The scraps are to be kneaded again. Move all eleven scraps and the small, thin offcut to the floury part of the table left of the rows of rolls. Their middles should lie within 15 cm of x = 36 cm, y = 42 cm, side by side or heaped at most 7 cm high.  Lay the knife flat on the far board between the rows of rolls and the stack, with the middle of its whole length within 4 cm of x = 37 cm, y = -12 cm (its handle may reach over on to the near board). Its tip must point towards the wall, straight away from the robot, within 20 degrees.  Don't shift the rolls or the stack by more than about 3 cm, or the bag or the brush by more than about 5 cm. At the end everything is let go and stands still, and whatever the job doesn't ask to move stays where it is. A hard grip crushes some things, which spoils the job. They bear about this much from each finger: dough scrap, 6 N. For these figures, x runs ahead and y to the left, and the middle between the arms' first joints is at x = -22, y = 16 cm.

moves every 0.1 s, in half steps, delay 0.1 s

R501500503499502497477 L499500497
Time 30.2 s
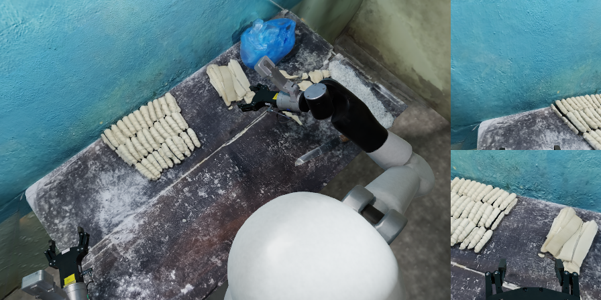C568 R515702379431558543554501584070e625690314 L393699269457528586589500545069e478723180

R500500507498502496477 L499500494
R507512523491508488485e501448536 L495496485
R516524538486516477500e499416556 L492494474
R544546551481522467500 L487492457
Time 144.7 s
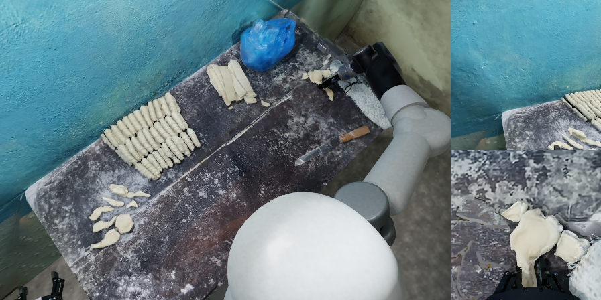C568 R599752425475593529576501565023e619664331 L385693242457528586589500545069e476717165

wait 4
R497498501
R496494500
R495480497
R494468499
R496456502
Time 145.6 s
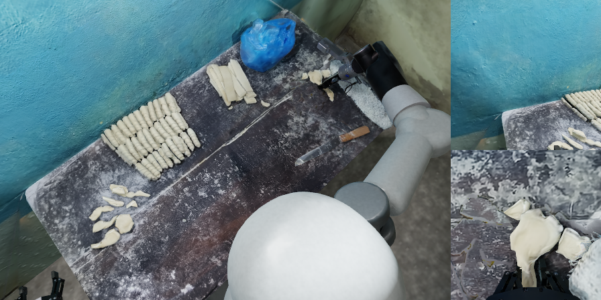C568 R599750424476593528577501564023e620663331 L385693242457528586589500545069e476717165

R495452504
R495458504
R495468504
R496482502
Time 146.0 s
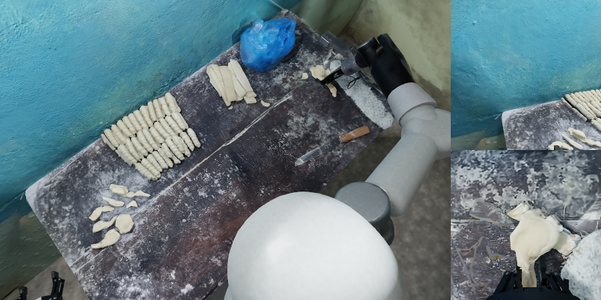C568 R599743424476593528577500564023e622661329 L385693242457528586589500545069e476717165

R496492502
R497496501
R497496501
R499498502
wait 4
R496490500
R494480499
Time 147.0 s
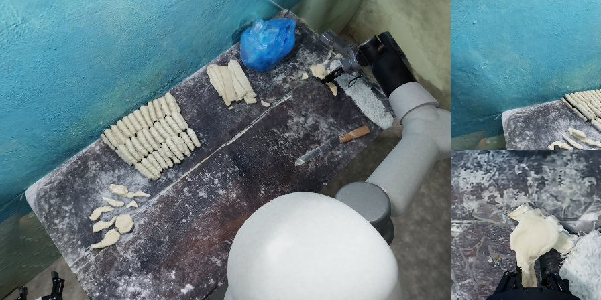C568 R598741424476593528577501564023e623660329 L385693242457528586589500545069e476717165

R476460490502498501500
R459444479
R425456465505494503500
R401476455507490504500
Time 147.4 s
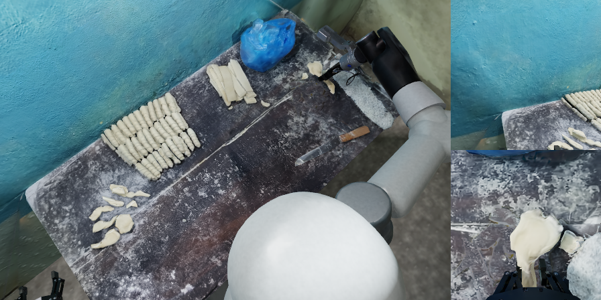C568 R591733421474592529576500565023e625658327 L385693242457528586589500545069e476717165

R387494439503488502500
R382500436502490504500
R378502434504490505500
R380502435505488503500
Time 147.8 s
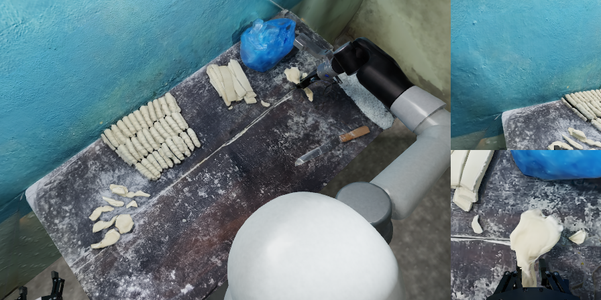C568 R567731410469590531571501570023e627656324 L385693242457528586589500545069e476717165

R377502436504488505500
R373502436504488505500
R371504434504488505500
R370502433503488507500
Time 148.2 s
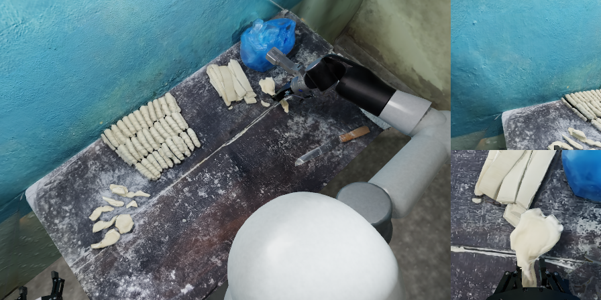C568 R542731398465588532567500574023e625658327 L385693242457528586589500545069e476717165

R368500435503488507500
R368500435503488507500
R368500432503486507500e438560535
R368500432505486508500e431568532
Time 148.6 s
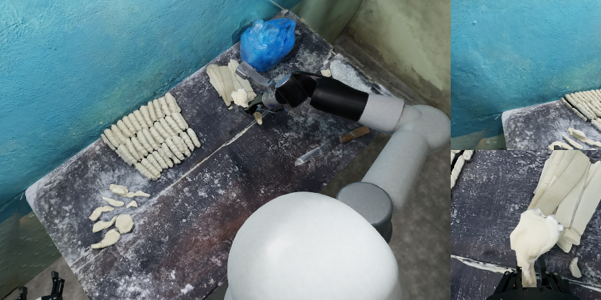C568 R516730386459585533561499579023e615664334 L385693242457528586589500545069e476717165

R369512426500488507500
R369508426501488506500
R367500430503488507500
R367500430503488507500
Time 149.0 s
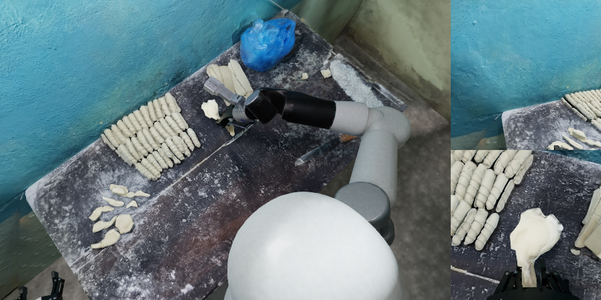C568 R490731373453582532555499583023e599676339 L385693242457528586589500545069e476717165

R367500430503488507500
R369500431500488507500
R369500431500488507500
R370500433503490507500
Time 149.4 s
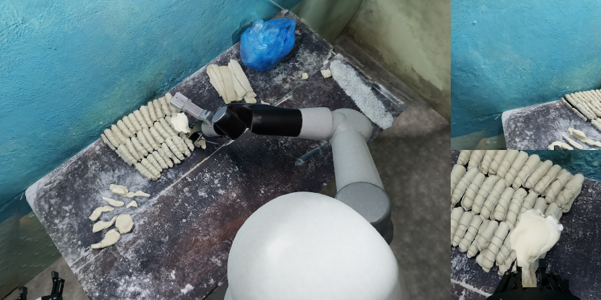C568 R464731360447579529549501587023e578684341 L385693242457528586589500545069e476717165

R371500432503490507500
R372500430503488507500
R372498430503488507500
R372498430503488507500e388506452
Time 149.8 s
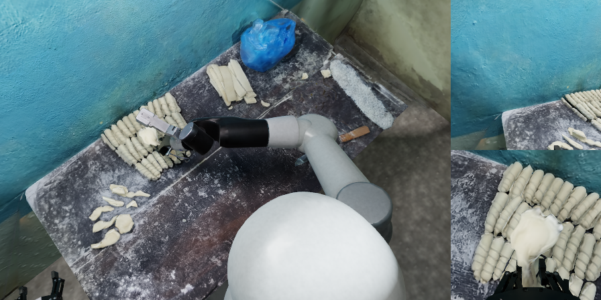C568 R438731348441576528543500590023e555687337 L385693242457528586589500545069e476717165

R370498429503490507500e389500443
R372500426501490506500
R384508433501490506500
R398516444502492504500
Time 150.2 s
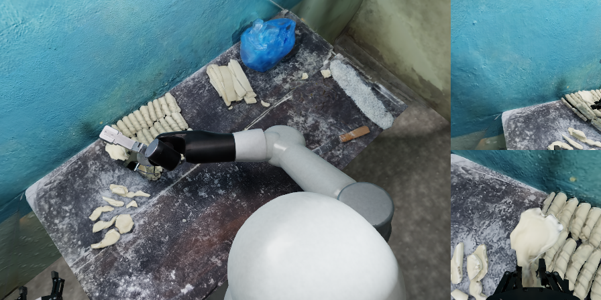C568 R412731335436572525537501593023e534686326 L385693242457528586589500545069e476717165

R430546461503494502500
R454566472
R482580487
R496578488
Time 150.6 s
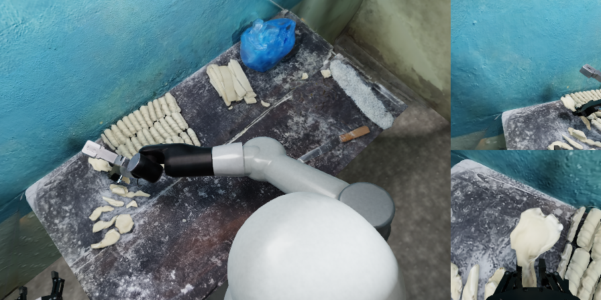C568 R399741329433570524534500594023e522684315 L385693242457528586589500545069e476717165

R501554494
R503532495
R500512496500498500508
R500506496500498500508
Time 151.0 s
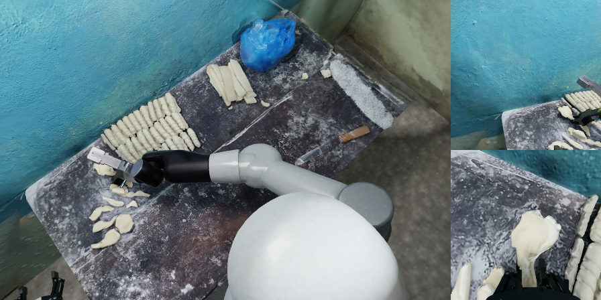C568 R398750328433571523533500594024e520686311 L385693242457528586589500545069e476717165

R501504498500498500506
R501506498
R503504499
R503504499
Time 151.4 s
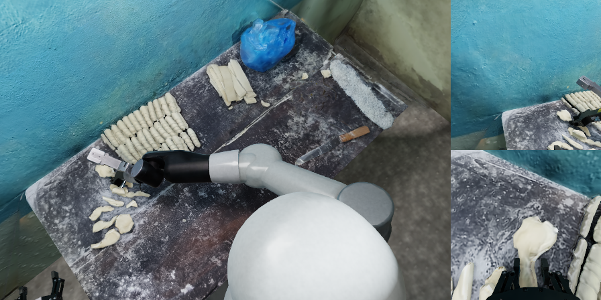C568 R398750327433571522532501595030e520686311 L385693242457528586589500545069e476717165

R502504501
R502504501
hold
hold
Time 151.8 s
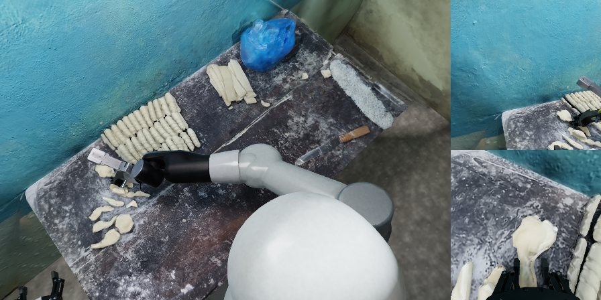C568 R398750328433571523532500595030e520686311 L385693242457528586589500545069e476717165

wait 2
R500490500
R500480500
R504448505
R507422507
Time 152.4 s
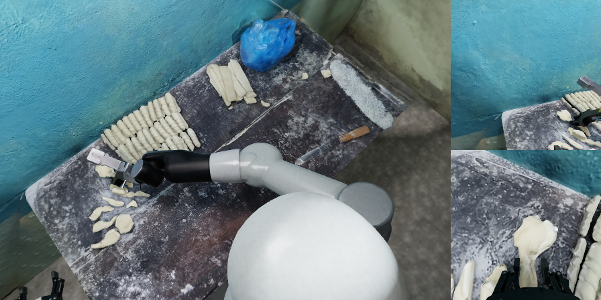C568 R399748327433571522532500595030e521686313 L385693242457528586589500545069e476717165

R530418523
R552428537
R585460560502502501505
R604484567502502501505
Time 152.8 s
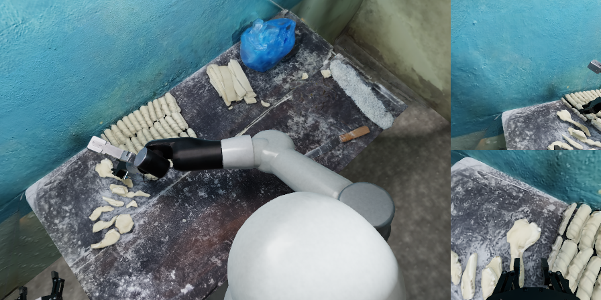C568 R407734332433571522532500595031e531685324 L385693242457528586589500545069e476717165

R621502575
R624502577
R624502577
R625500575
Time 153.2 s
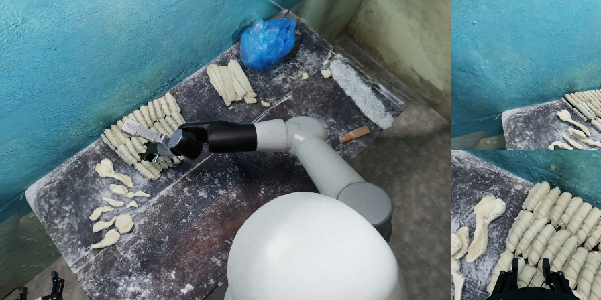C568 R430733346433570523532500595034e554687336 L385693242457528586589500545069e476717165

R625500575e624500520
R624500577500504500500e621496509
R625504575497512498500
R628502579499518494500
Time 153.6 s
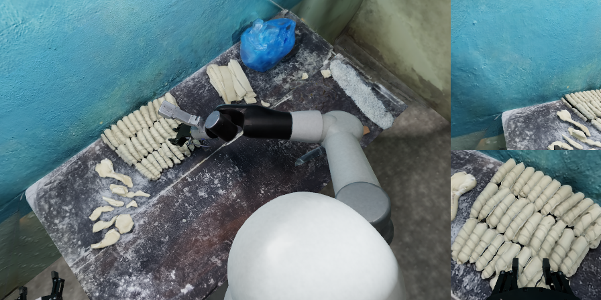C568 R455733360433571523534500594034e578685340 L385693242457528586589500545069e476717165

R625500575497526493500
R624500574497536493500
R624498574496540491500e571490480
R624500570495540490500e564490481
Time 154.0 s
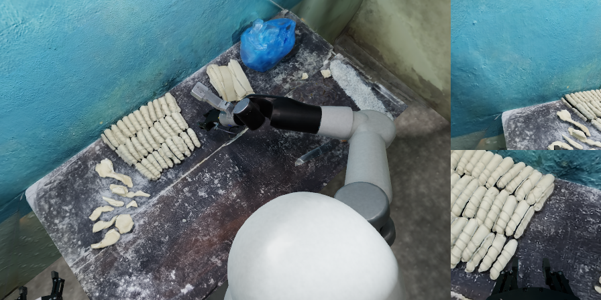C568 R481733376443575535553500585034e596681339 L385693242457528586589500545069e476717165

R624500570494542491500
R625500572493542493500
R624498574494542494500
R625500575495542492500
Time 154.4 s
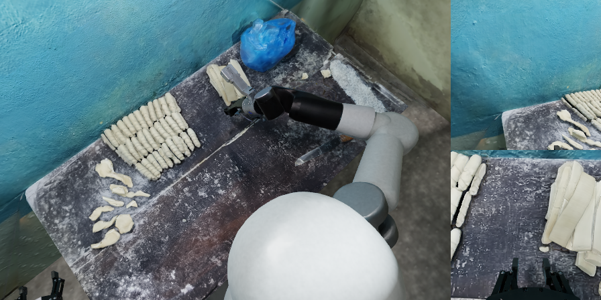C568 R506733390460580545576501565034e608676336 L385693242457528586589500545069e476717165

R625500572493542493500
R625498572491542495500
R625496575491542495500
R626496573491544495500e518492490
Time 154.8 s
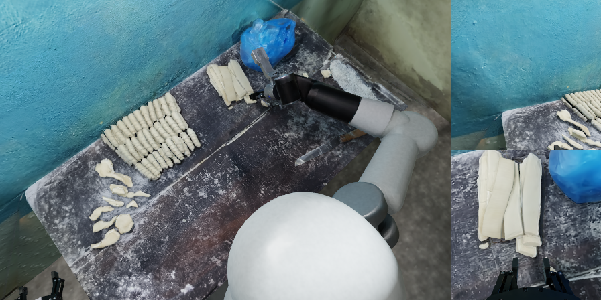C568 R532734404478584549592501540034e615671333 L385693242457528586589500545069e476717165

R625496572492544497500e511498493
R622502569489542498500
R624500570489542498500
R620494572490542501500
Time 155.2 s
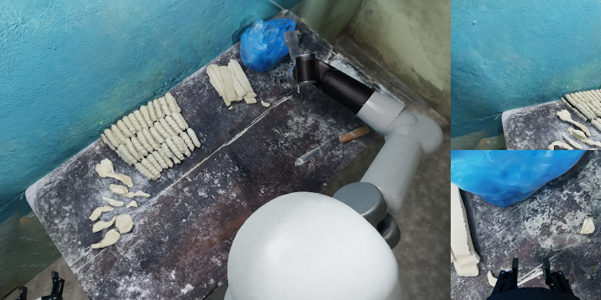C568 R558734419496588547600500509034e616670332 L385693242457528586589500545069e476717165

R603502561492536502500
R587510554493534503500
R555530536494522501500
R530544523496512502500
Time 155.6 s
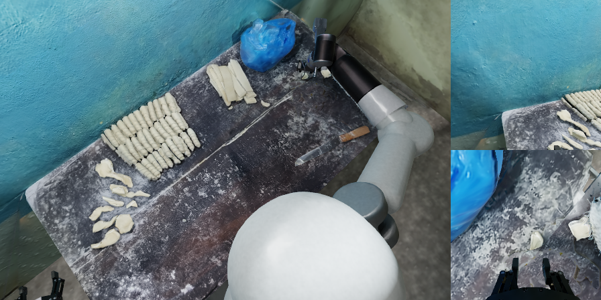C568 R580736431507591541599500484034e613672334 L385693242457528586589500545069e476717165

R509538508498506503500
R502524501
R496512500
R497506498
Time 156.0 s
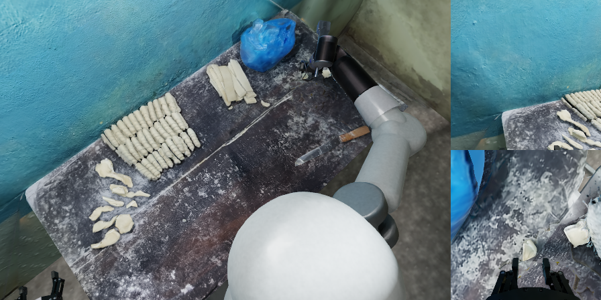C568 R582741433508591540598501480034e611674335 L385693242457528586589500545069e476717165

R496502500
hold
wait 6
R501506503
R502510504
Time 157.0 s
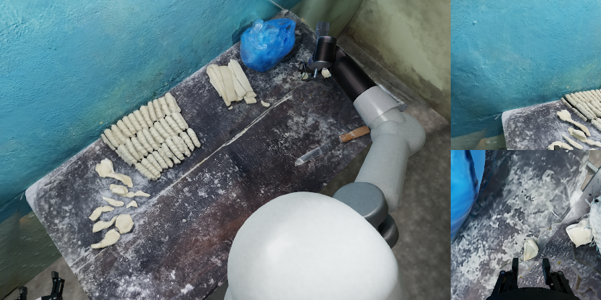C568 R582742433508591540598501480034e610674335 L385693242457528586589500545069e476717165

R500514504
R500514504
R500512504
R500510504500498500500
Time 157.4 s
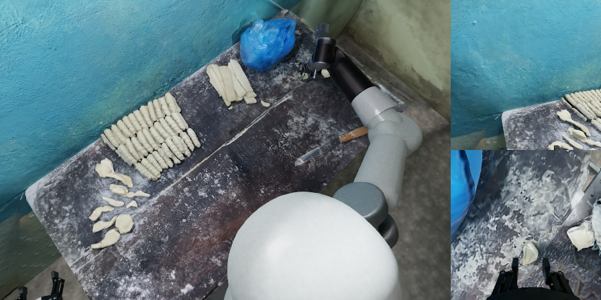C568 R582745434508591540598501480034e609675335 L385693242457528586589500545069e476717165

R500512504
R500514504
R500514504
R499512506498498499500
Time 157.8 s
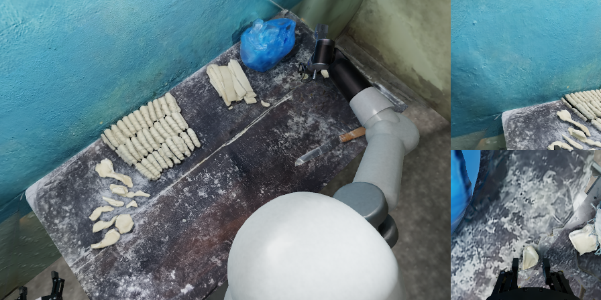C568 R583747435508591540598501480034e608676336 L385693242457528586589500545069e476717165

R499512506
R498508503
R501510503
R501512506
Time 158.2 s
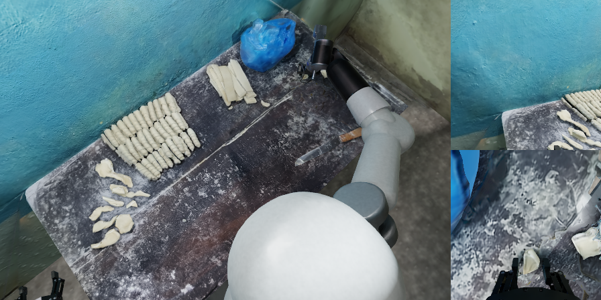C568 R583749436508591540598500481034e605677337 L385693242457528586589500545069e476717165

R500514504
R498512503
R498508503
R498506503
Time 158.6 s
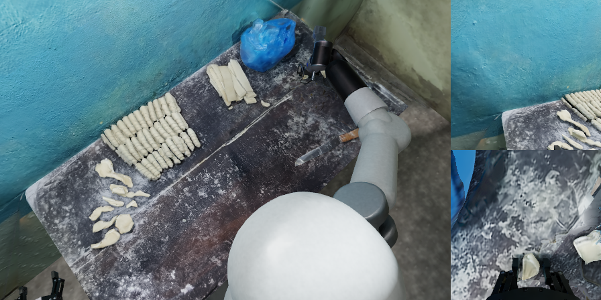C568 R583752437508591540598500481034e604678337 L385693242457528586589500545069e476717165

R499504502
R500504500
R498504499
R498504499
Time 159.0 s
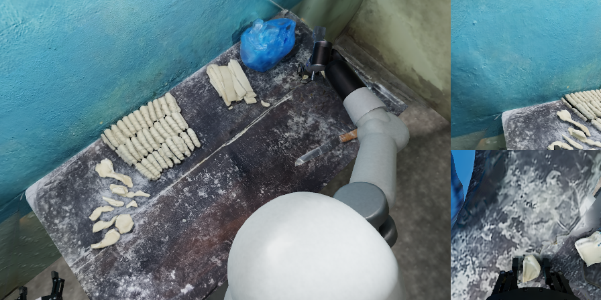C568 R583752437508591540598500481034e603678337 L385693242457528586589500545069e476717165

R500504500
R500504500
R501504498
R500500500
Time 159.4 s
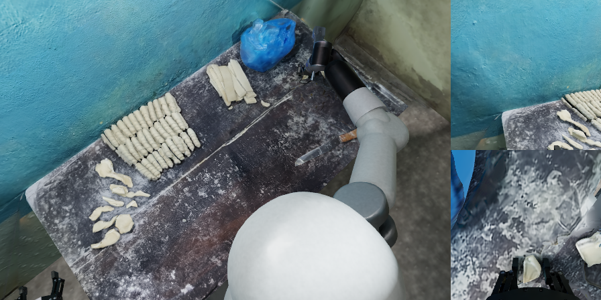C568 R583752438508591540598500481034e603678337 L385693242457528586589500545069e476717165

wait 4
R502500497
R501500498500498500495
R501500498502500501495
R503500499500500500495
R504500498500500500495
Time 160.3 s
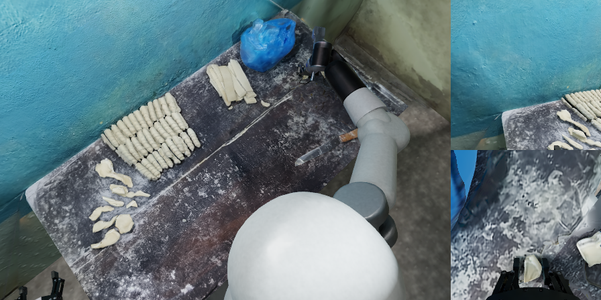C568 R583753437507591540598500482031e603678337 L385693242457528586589500545069e476717165

R500500500500500500495
R500500500500500500495
R500500500500500500495
R499500502500500500495
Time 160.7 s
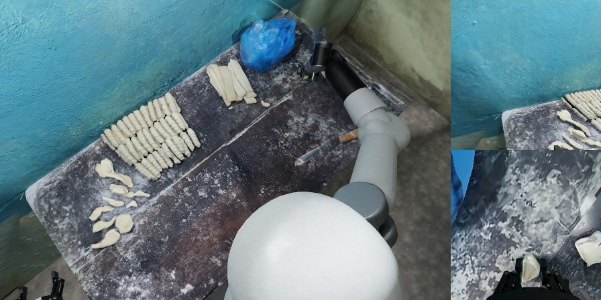C568 R583753437507591540598500482025e604678337 L385693242457528586589500545069e476717165

R500498500500500500495
R498498499500500500495
hold
hold
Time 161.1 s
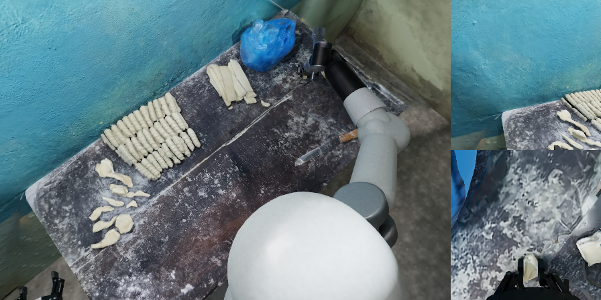C568 R583753437507591540598500482019e604678337 L385693242457528586589500545069e476717165

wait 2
R502494501
R502488501
R499474502
R499462502
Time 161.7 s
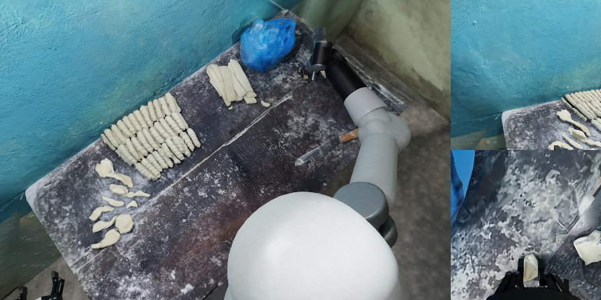C568 R583751437508592540598499481019e604678337 L385693242457528586589500545069e476717165

R498456503
R499456502
R496466502
R498478503
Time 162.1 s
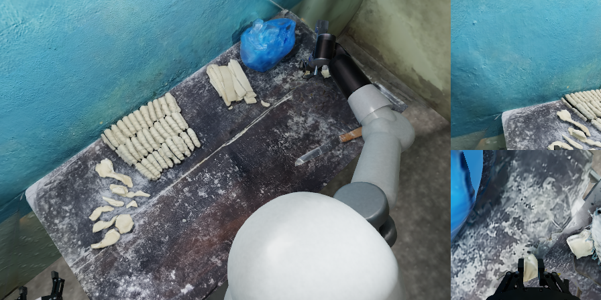C568 R583744437508592540598500481019e605676337 L385693242457528586589500545069e476717165

R499488502
R499494502
hold
hold
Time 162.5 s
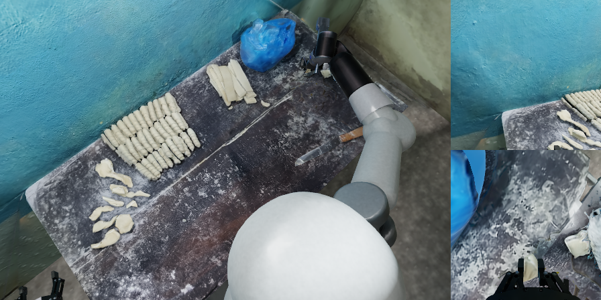C568 R583742437508591540598500481019e606675337 L385693242457528586589500545069e476717165

hold
R497488498
R495480497
R477458484503492502500
R460442470504486500500
R441458447506478499500
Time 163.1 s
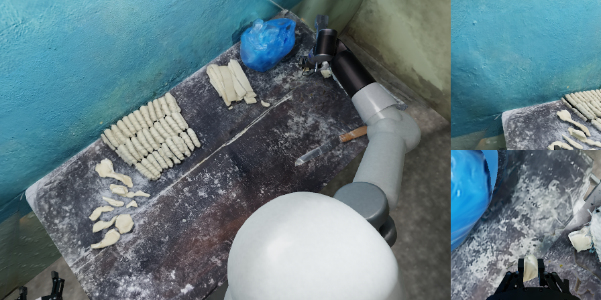C568 R579735435505591541599501485019e609673336 L385693242457528586589500545069e476717165

R415480429507472500500
R406498416507468497500
R400504410507466497500
R395506407506466499500
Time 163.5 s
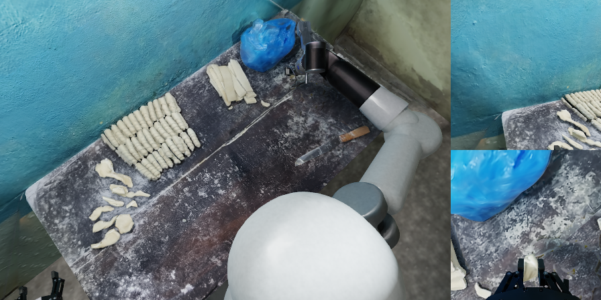C568 R561730420497589546600501505019e617669332 L385693242457528586589500545069e476717165

R394504406506466499500
R394504409507464500500
R393504408506464501500
R387506404505466503500
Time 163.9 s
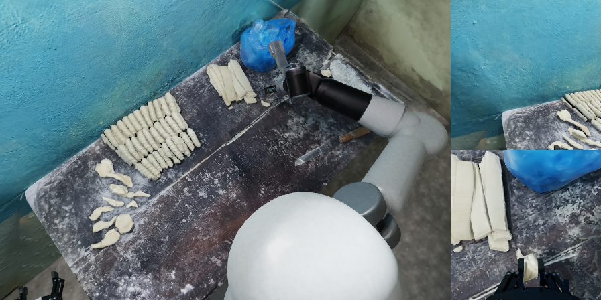C568 R539730402485586549596500530019e618669331 L385693242457528586589500545069e476717165

R386506406505466503500
R386506403505464503500
R386502403506464506500e457556509
R386500403506464506500e451560507
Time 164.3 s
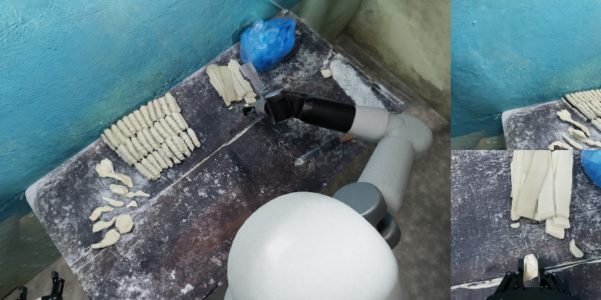C568 R517731383472583548585499552019e612676333 L385693242457528586589500545069e476717165

R386504403503466507500
R384504402503464507500
R384500402503464507500
R383500400503464507500
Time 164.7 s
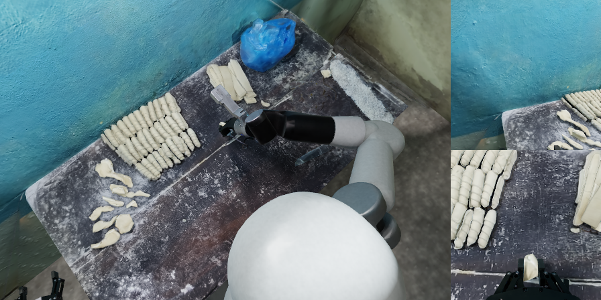C568 R494731365458580542570499571019e601687335 L385693242457528586589500545069e476717165

R382498401503464507500
R384498402502466508500
R386498403502466508500
R387500402501464506500
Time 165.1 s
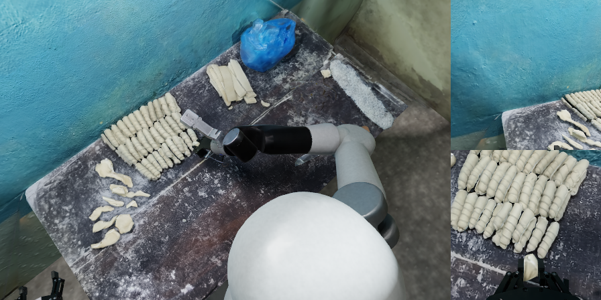C568 R471731346445577532550500587019e584694335 L385693242457528586589500545069e476717165

R387498402502464508500
R386496403502466508500
R388500403501466506500
R387496402500466507500
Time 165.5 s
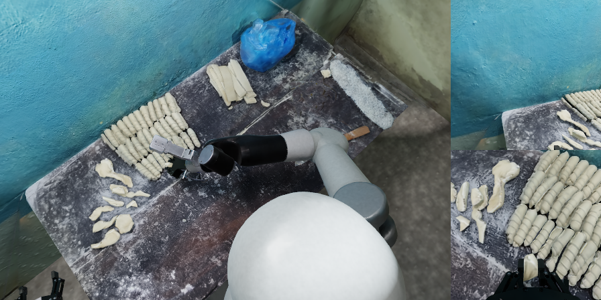C568 R448731327434573518527500596019e567697333 L385693242457528586589500545069e476717165

R388496403500466507500
R390496404502466508500
R389496406502466508500
R392496405500466507500
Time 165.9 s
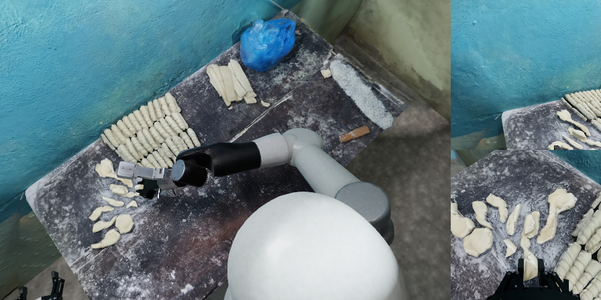C568 R425731307428569501502500600019e548694330 L385693242457528586589500545069e476717165

R391496407500466507500
R400498415500468507500
R409502423501472506500
R435526446502480504500
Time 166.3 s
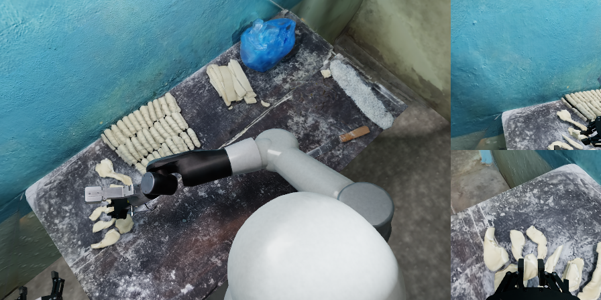C568 R404731289426565483479501598019e530686323 L385693242457528586589500545069e476717165

R458548462501488503500
R483568482
R497574489
R501554494
